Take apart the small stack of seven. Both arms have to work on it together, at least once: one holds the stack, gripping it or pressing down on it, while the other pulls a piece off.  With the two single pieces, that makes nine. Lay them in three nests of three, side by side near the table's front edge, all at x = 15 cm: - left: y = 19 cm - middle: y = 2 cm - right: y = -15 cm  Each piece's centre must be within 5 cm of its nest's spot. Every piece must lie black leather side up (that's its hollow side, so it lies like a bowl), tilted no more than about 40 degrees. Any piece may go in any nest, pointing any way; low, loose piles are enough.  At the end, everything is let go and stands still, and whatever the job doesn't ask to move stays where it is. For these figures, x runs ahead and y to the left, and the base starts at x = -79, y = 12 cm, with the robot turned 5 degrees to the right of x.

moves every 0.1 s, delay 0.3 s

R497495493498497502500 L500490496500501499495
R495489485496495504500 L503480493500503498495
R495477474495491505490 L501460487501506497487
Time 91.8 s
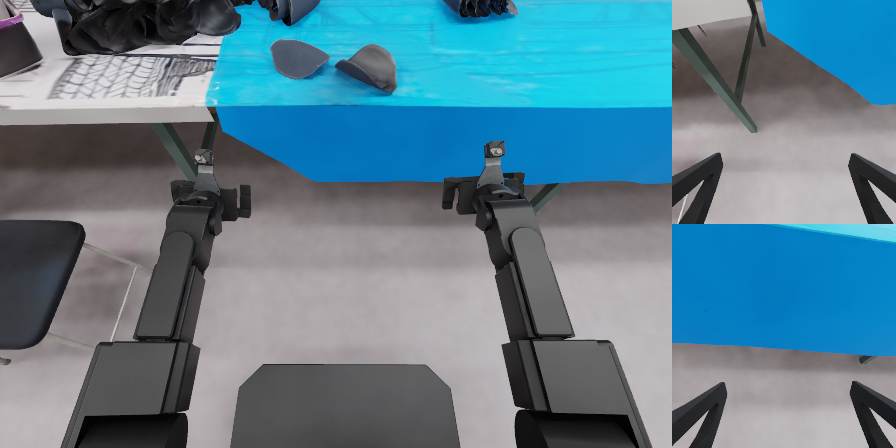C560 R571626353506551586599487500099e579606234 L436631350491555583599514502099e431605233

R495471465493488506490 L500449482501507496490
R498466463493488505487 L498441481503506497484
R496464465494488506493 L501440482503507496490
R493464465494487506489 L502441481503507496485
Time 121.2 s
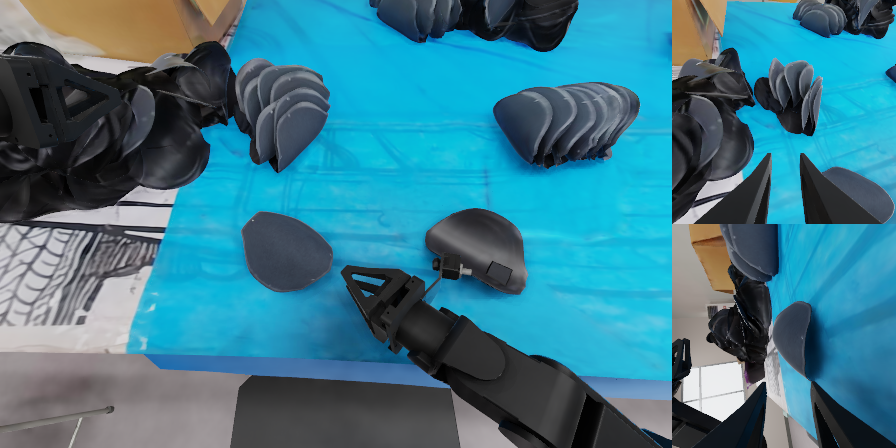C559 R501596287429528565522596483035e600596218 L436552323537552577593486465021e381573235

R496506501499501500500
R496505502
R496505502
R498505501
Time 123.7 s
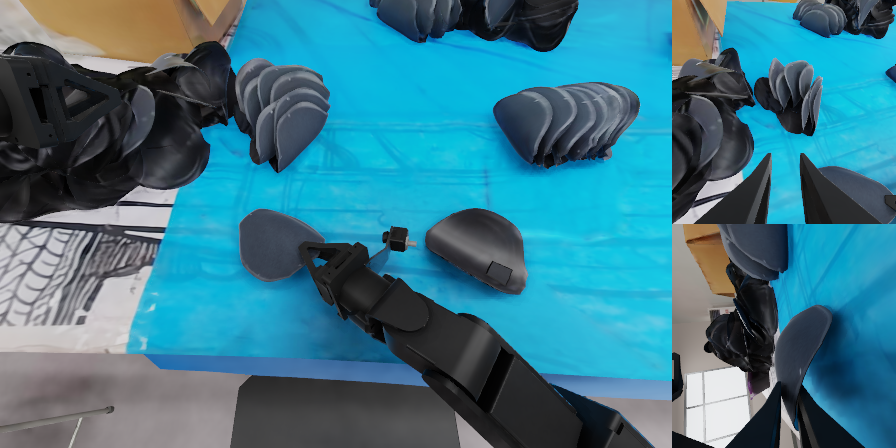C559 R485596298430527566519596481011e581605230 L436552323537552577593486465021e381573235

R512468501503499503494e501499504
R519465501505499505495e509497499
R524471502506500505500
R523484501505499503500
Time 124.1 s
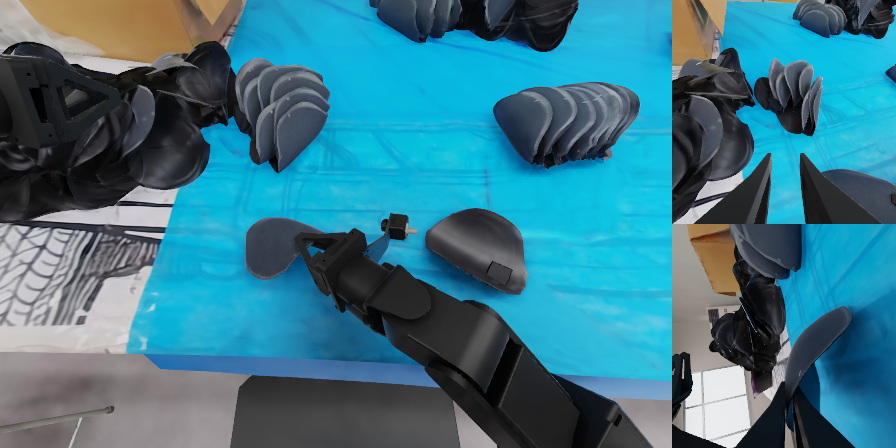C559 R485590299430528565520596480005e579605233 L436552323537552577593486465021e381573235

R522496501503499501496
R518497500
R515496500502500501496
R513495500503500502496
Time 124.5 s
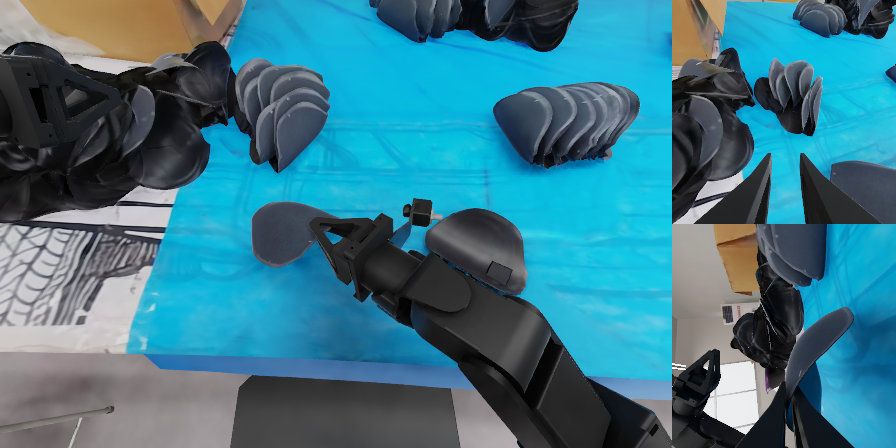C559 R491582300427520565515598486005e583604232 L436552323537552577593486465021e381573235

R513497500
R513499500
R513496501502499501496
R510496499
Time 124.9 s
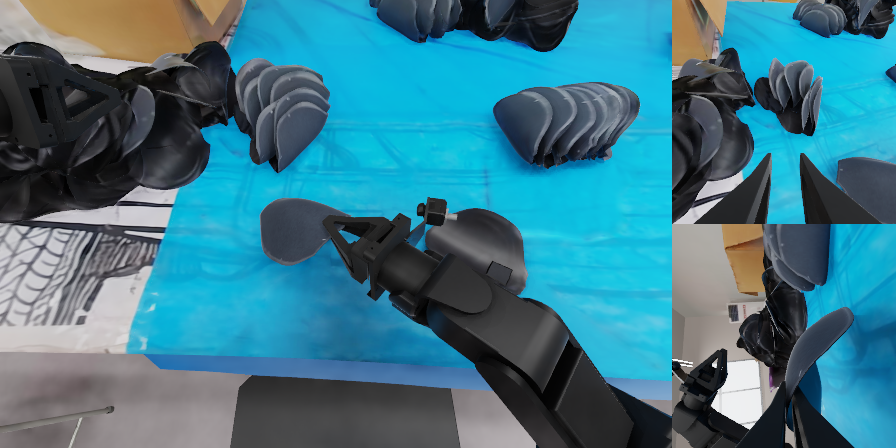C559 R495581300426517565512598488005e587602229 L436552323537552577593486465021e381573235

R508500500
R505499500
R504498501
R504498501
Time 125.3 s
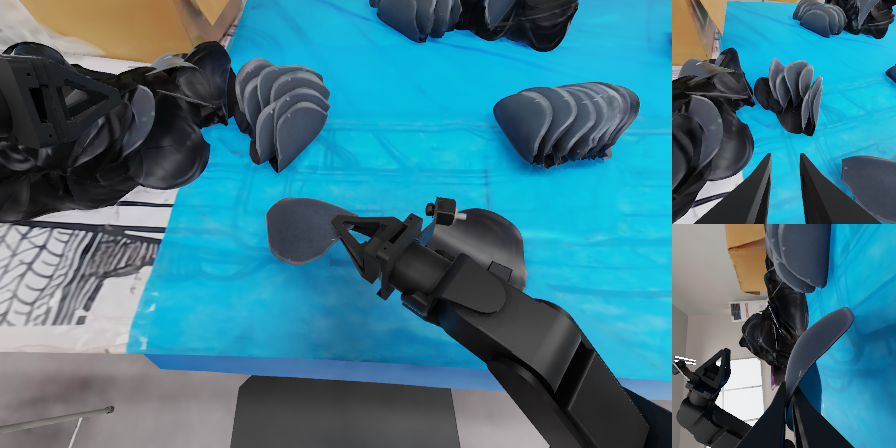C559 R497581299426516565511599489005e591601228 L436552323537552577593486465021e381573235

R504498500
R504498500
R504498501
R505498501
R504498500
R504498500
R504498500
R504498500
R504498500
R504498500e514493510
R503498500e522488520
R500499500502499498496e525484529
R498497502502499498496e522483533
R498499501e520482532
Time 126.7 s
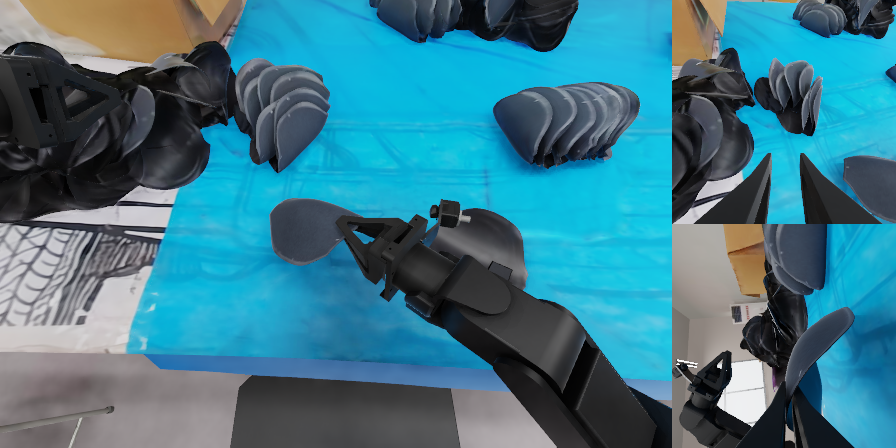C559 R499581299426516566510599487005e593600229 L436552323537552577593486465021e381573235

Re520481531
R499501501e518480531
R498502502e516479532
R499503503e514478532
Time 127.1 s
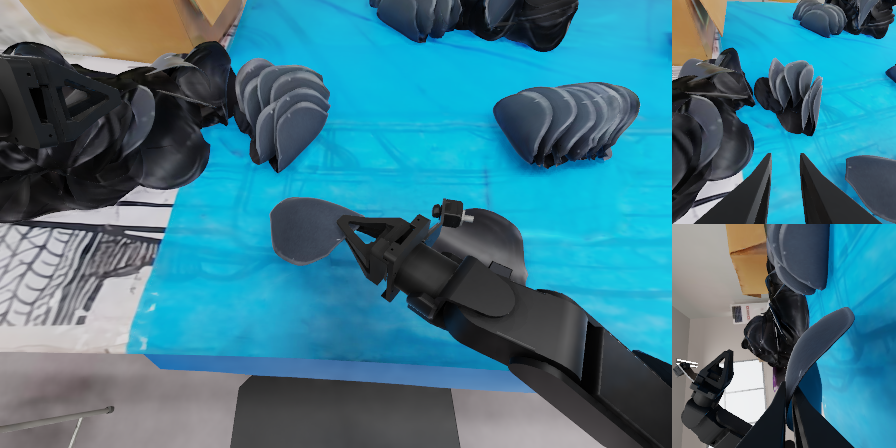C559 R499579299426515566510599488005e602593239 L436552323537552577593486465021e381573235

R500504503e512479529
R500504503
R499504502
R500503503
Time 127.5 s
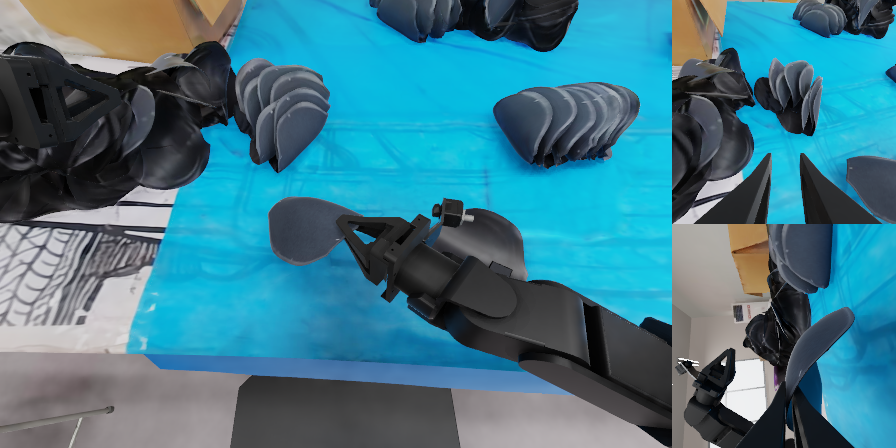C559 R499579299426515566510599489005e608586250 L436552323537552577593486465021e381573235

R500503503
R500502503
R500502503
R500502503
R500502503
R500502503
R500502503
R500502503
R500501502
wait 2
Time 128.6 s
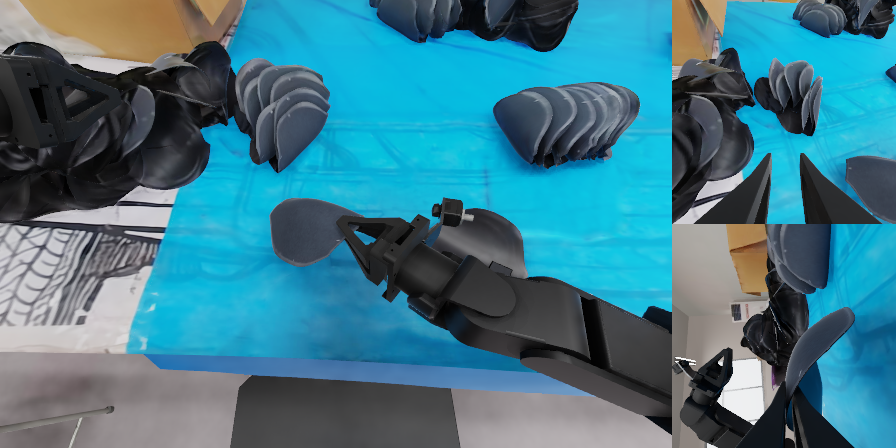C559 R499579299426516565511599489005e609584253 L436552323537552577593486465021e381573235

hold
R500501501518496485496
R500500501536493470496
R499498498540490465496
R497496494539489465496
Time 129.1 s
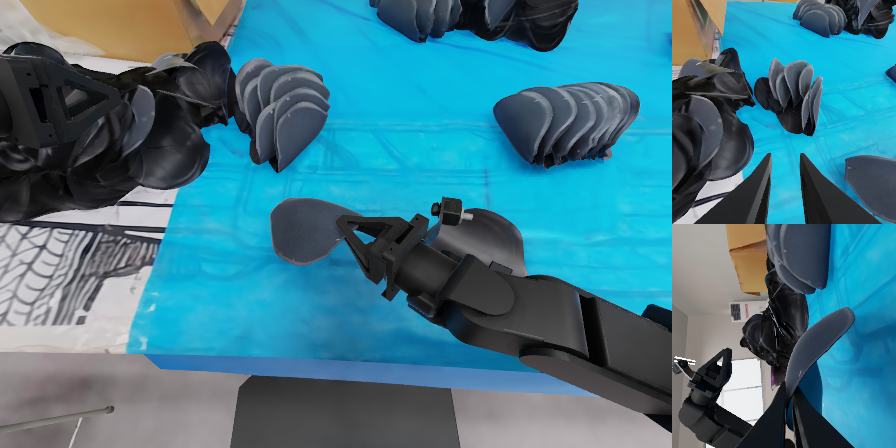C559 R499580299426515566516599495004e609582255 L436552323537552577593486465021e381573235

R496496491539489465496
R495496491539488466496
R494498490538488466496
R492497490539488466496
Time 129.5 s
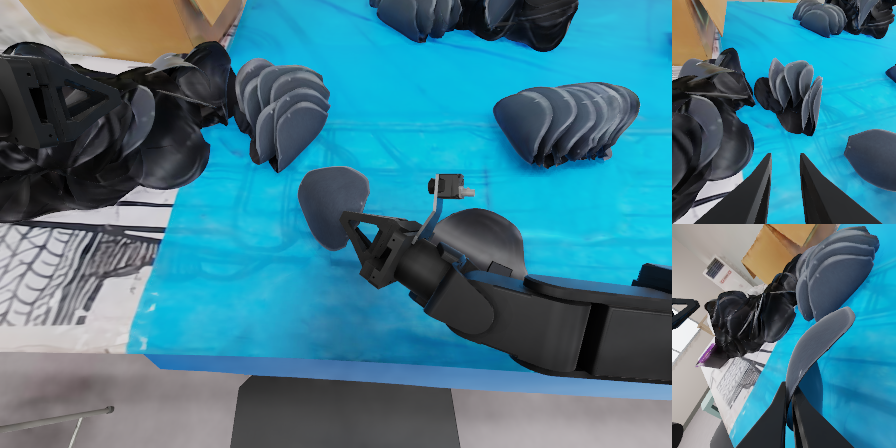C559 R500581302428516568560563549004e609571272 L436552323537552577593486465021e381573235

R488498488538486465496
R489502489538486463496
R490505492540487462496e493487508
R504515503541495463496e513495496
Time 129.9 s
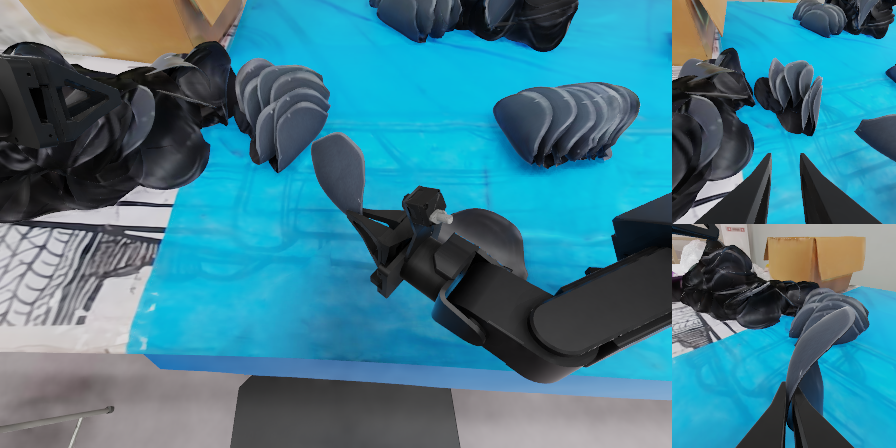C559 R501579301429515568566481573004e598553295 L436552323537552577593486465021e381573235

R508514511541497464496
R502500508542493466496
R492499503527491478496e502483504
R485507496509490488496e500500500
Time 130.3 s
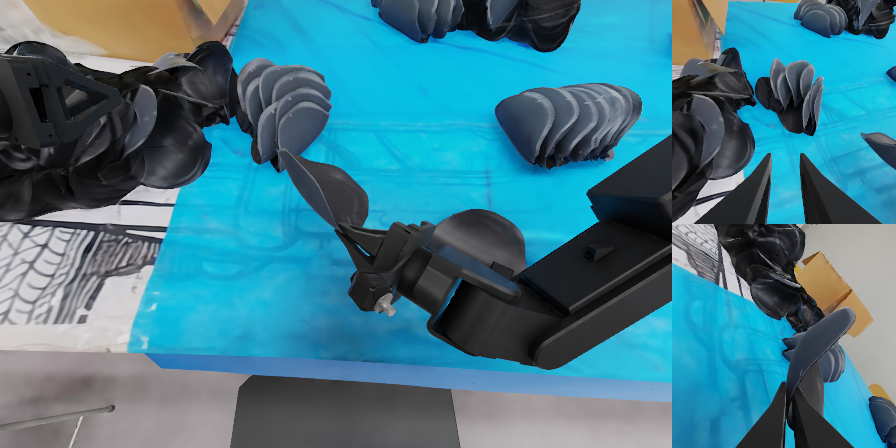C560 R504581295425518564529422555004e597544299 L442552320537552577592486465021e386572233

R482513493503491491496
R481513493504490491496
R476514490504487490496e486503505
R474511490506486489496e487503505
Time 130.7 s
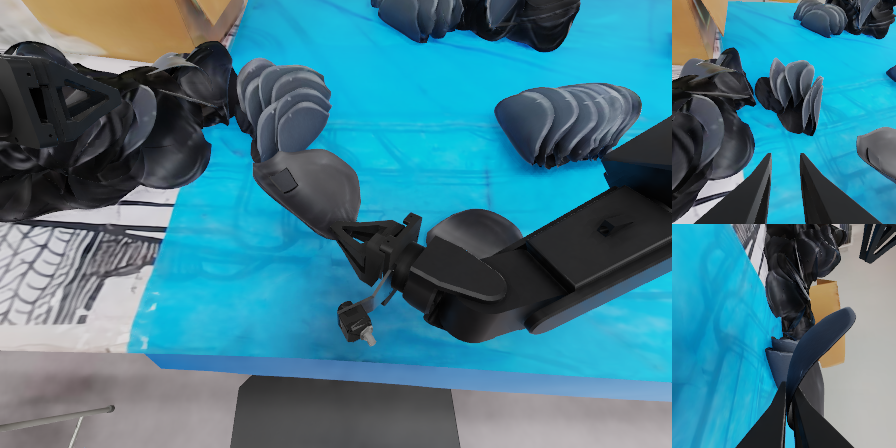C560 R501584296423523560492404526004e597537301 L441552320537552577592486465021e386572233

R477508495505490491496
R475512490504488490496
R474511489505487490496e479504507
R477512492506488490496e484506504
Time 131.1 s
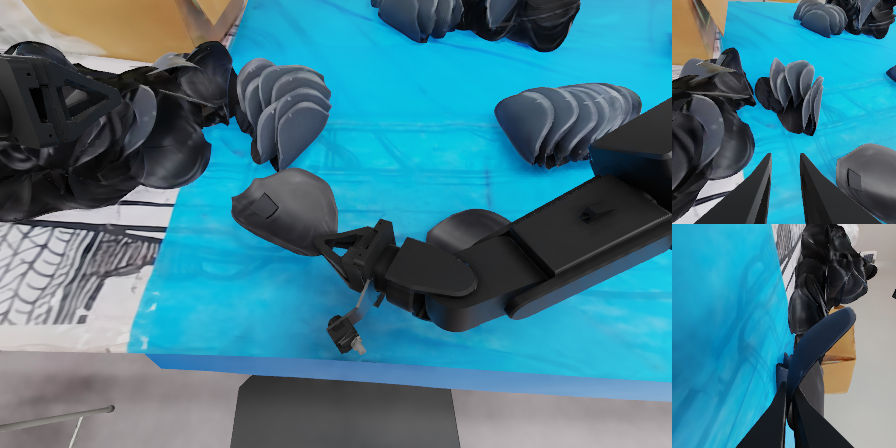C560 R495591293420534549471406518004e593537303 L442552320537552577592486465021e386572233

R480512495503493495496
R482516491501493496496
R485514490500494497496e495522496
R491514493500496498496e506528491
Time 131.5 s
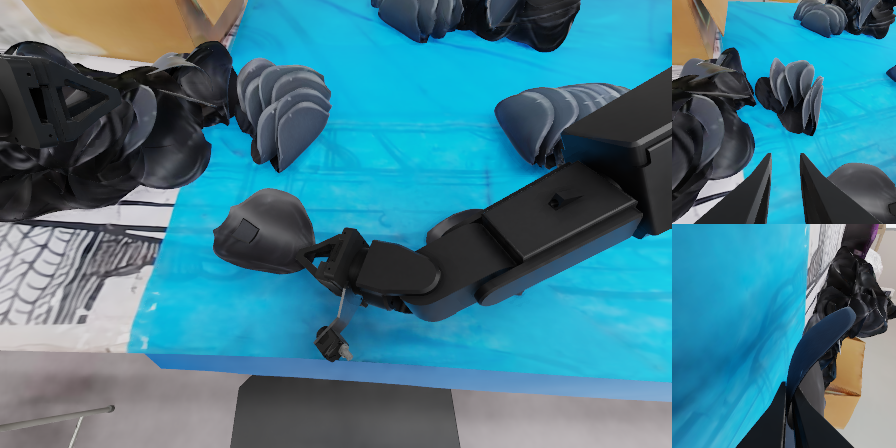C560 R489596291419543540456411507004e588537305 L442552320537552577592486465021e386572233

R492508495499500503496
R498509501
R497508501e508519491
R497509497499500500496e509523489
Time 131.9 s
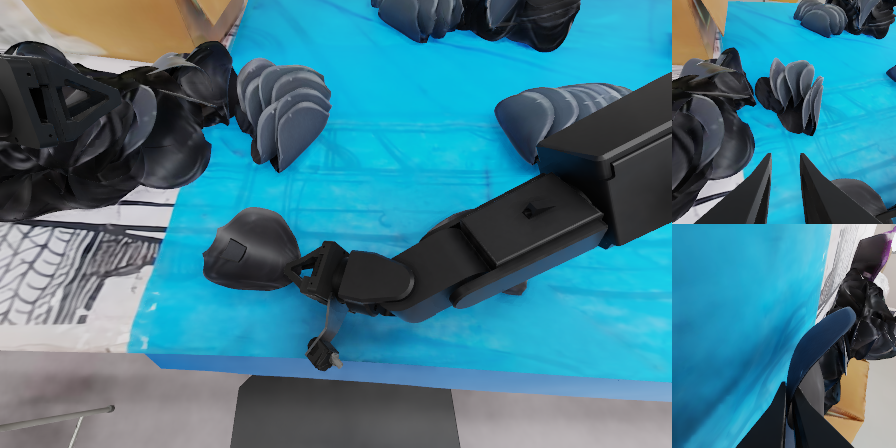C560 R485601289418547534451413503004e585543305 L441552320537552577592486465021e386572233

R498508497
R498506499
R498503501
R498502498e506512493
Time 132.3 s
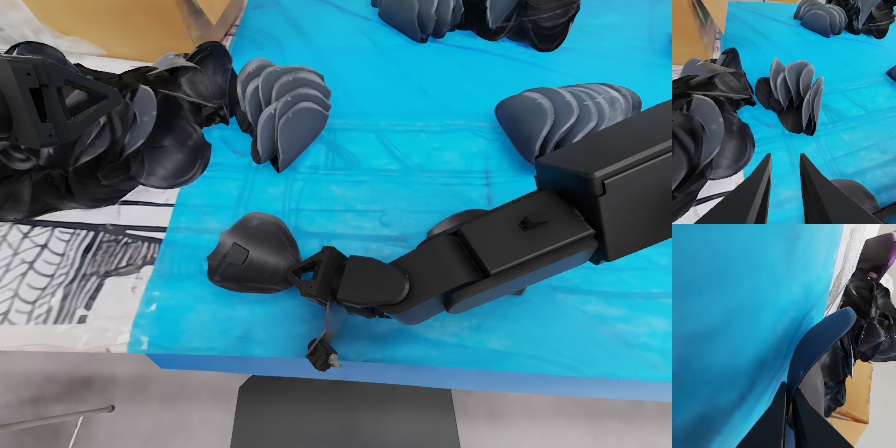C560 R485606288419548534450414503004e588548302 L441552320537552577592486465021e386572233

R498501497e506512493
R498500497
R498500497
R498500497
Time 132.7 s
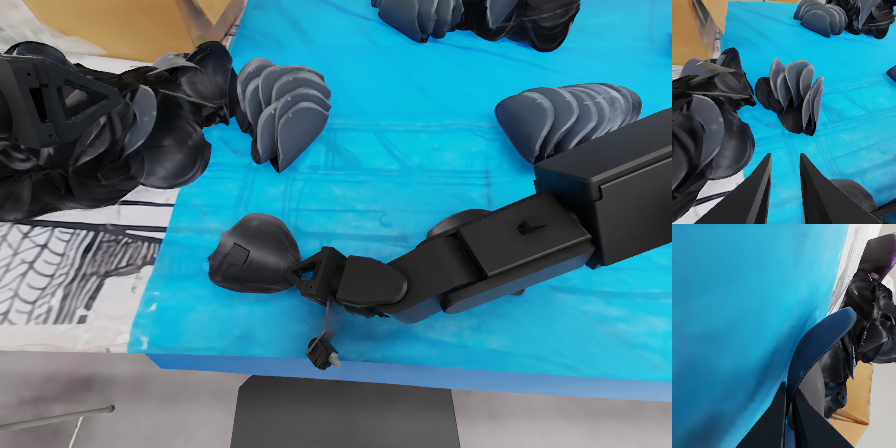C560 R484606289419548534450413502004e588550301 L441552320537552577592486465021e386572233

R498500497
R498500497
R498500497
R499500498
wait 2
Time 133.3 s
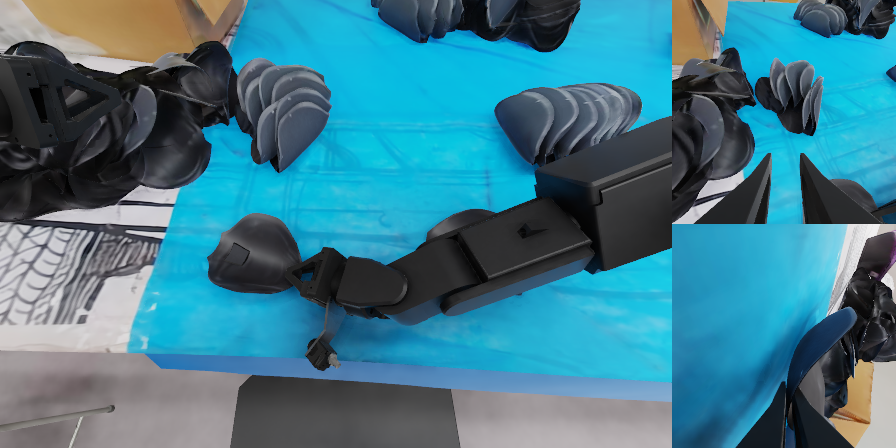C560 R484606289419547534450413503004e589551300 L441552320537552577592486465021e386572233

hold
R499499500500500501514 L501502506498501500507
R500500500500500500514 L503504512497502500507
R500500500500500500512 L505507525494503500505
L507508534491503500500e493479537
Re505506495 L505507530493502500500e491477530
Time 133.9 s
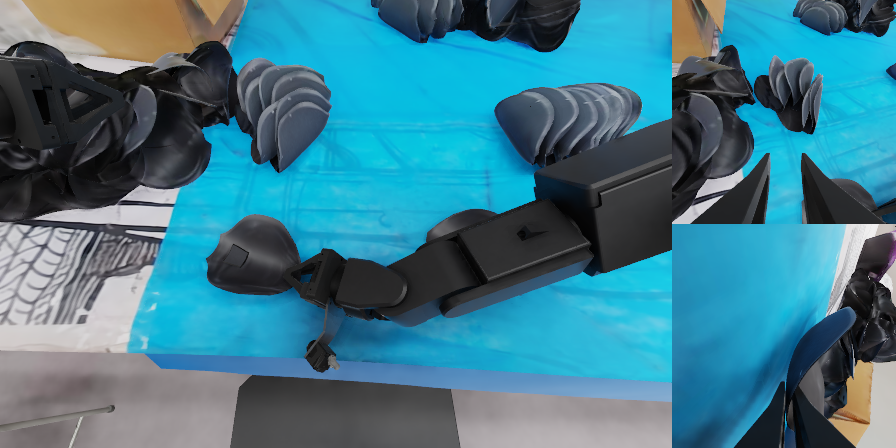C560 R484606289418547534451413503011e589552300 L442553321538554575592486464025e386572234

R504500498e509507494 L500509529493502503500
R508500496 L503510532491502502500
R510500495 L507509538491503501500
R513495490 L509510539491503500500e505481538
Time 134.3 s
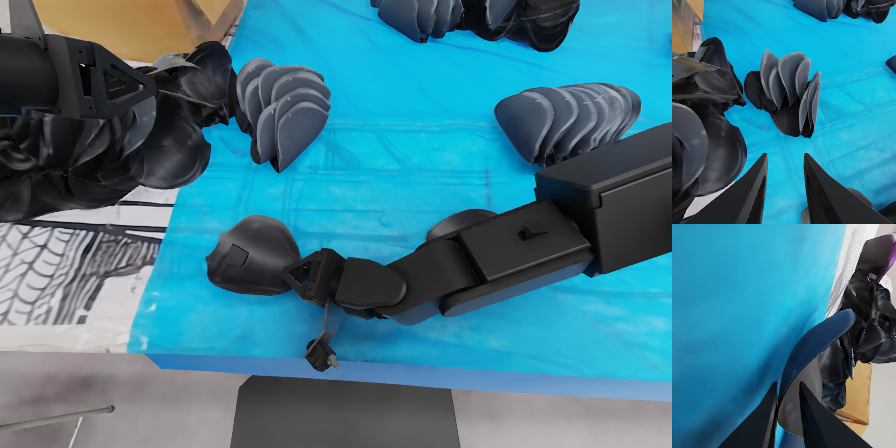C560 R484606289419547535451413502017e590553299 L445556331541562567590483461028e385566247

R517491487 L506512539490502500500e504477537
R520490485 L501511538490502503500
R516485489e520494492 L502511538490502502500
R511480492e517492495 L508511539490503500500
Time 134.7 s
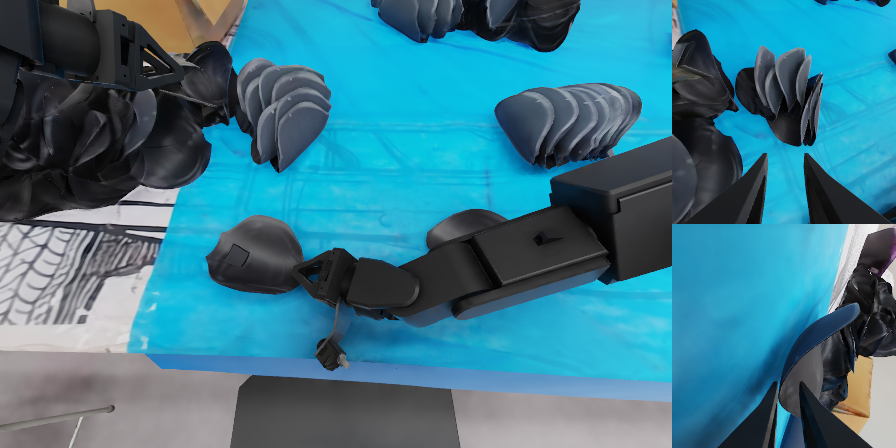C560 R489606289419547536451413503017e595553297 L450560343544569557588479457028e388563259

R507475496 L509512538490503500500e513477536
R502478502500499502491 L505511539491502501500e512471535
R500479514500500502491 L500511539491501504500
R498479521 L503511539490501501500
